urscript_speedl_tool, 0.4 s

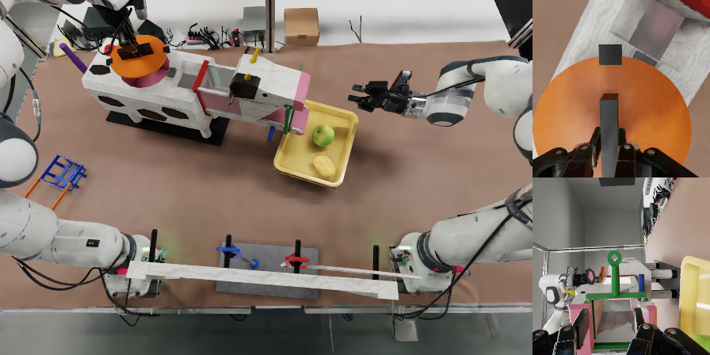R 286 766 595, -97 0 25, 0 100 -1, 47. L -421 632 663, 0 100 -2, 26 -2 -97, 17. Camera 1040, -2 94 35, 100 2 0

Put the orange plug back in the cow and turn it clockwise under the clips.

speedl(in_tool([0.000, 0.000, 0.000, 0.00, 0.00, 0.00]), a=5) # right
rq_move(114) # right
speedl(in_tool([-0.001, 0.000, 0.031, 0.00, 0.00, 0.00]), a=5) # left
rq_move(254) # left
